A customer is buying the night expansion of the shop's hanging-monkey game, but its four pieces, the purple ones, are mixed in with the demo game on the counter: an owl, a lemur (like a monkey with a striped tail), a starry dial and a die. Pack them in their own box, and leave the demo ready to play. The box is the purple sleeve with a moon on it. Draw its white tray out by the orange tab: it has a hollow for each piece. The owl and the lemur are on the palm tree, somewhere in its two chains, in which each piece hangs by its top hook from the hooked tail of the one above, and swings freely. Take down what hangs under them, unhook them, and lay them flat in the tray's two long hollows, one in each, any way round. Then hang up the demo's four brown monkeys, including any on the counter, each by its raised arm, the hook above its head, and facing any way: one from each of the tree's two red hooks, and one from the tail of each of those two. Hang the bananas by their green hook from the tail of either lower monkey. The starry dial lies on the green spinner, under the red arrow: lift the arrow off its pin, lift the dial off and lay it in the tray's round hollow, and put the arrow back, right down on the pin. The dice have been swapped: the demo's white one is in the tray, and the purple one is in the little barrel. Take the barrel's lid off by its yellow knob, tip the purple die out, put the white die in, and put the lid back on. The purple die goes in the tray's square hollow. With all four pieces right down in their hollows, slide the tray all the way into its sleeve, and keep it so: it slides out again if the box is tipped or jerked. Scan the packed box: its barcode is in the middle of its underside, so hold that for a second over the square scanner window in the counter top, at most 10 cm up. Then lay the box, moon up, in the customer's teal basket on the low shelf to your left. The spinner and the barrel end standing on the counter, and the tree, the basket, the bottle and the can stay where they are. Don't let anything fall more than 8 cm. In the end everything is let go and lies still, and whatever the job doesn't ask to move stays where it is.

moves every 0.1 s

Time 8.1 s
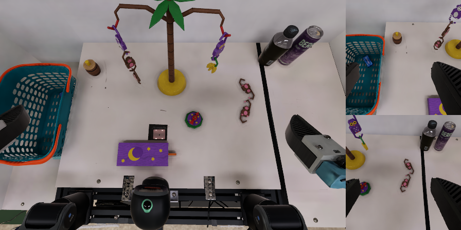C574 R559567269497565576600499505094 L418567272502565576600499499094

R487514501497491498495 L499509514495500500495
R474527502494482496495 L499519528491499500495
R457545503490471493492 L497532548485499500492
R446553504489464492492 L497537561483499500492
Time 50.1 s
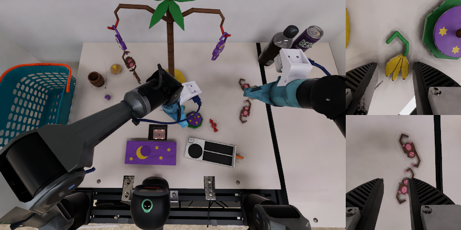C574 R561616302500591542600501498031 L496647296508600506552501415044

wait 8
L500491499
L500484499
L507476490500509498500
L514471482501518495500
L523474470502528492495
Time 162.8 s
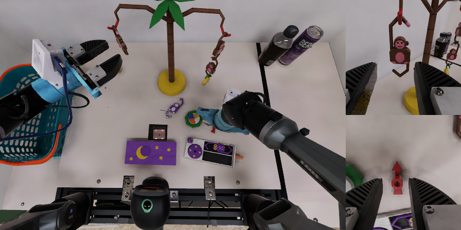C574 R534645282503600508592500462034 L455591319573509567568498427047

R501511499 L462549497488478513495
R501506499 L459559512485472517495
R501502499499500499495 L460558528481468518493
R502501498499500499495 L465555535479468518495
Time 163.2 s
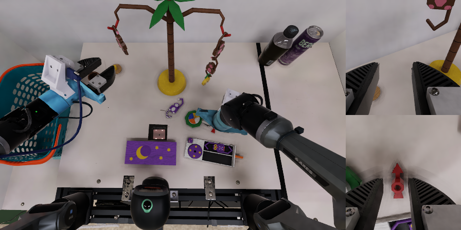C574 R534647282503600508592501462031 L444609323548533581586500449040

R502501498500499499492 L470550538476469517494
R502500499500499499492 L472546538474470516500
R501500499500500499492 L477540534471474514494
R501500499500500500492 L482537528468477512500
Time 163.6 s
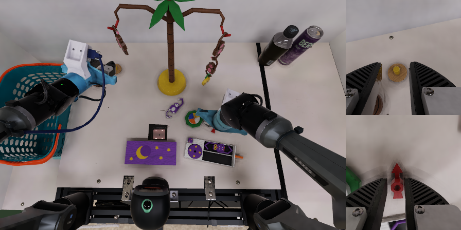C574 R534647282503600508592500461020 L435624335513562578597507479033

R501500499500499500492 L491533521466484509500
R501500499500499500492 L499530514464490506500
R501499500500499500493 L506527508464496502500
R501499500500499500495 L508524504464499499500
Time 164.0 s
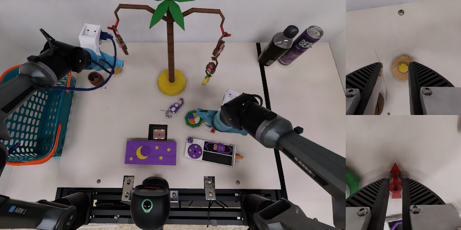C574 R534647282503600508592500461016 L434635343500587549599506489032

R501499500500499500495 L507518499470501498500
R501499500500500500506 L504513496476502497500
R500499500 L499506494486501498500
L497501495493500499500
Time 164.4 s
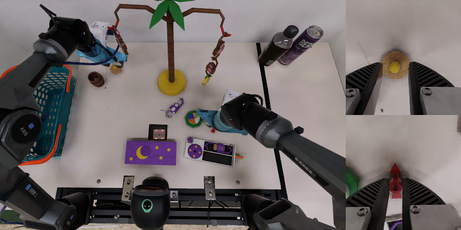C574 R534647282503600508592500462016 L436640342503596527599500487032

L498497497497500500500
L498495499
L498495499
L498496499
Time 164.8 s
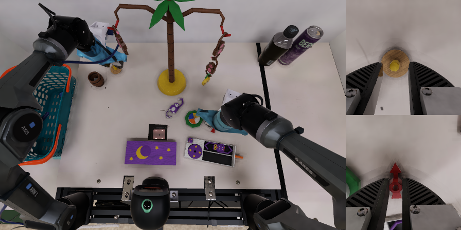C574 R534647282503600508592500462016 L436640342504597526599500487032

L498496499
L498497500
L498498500
L499498501
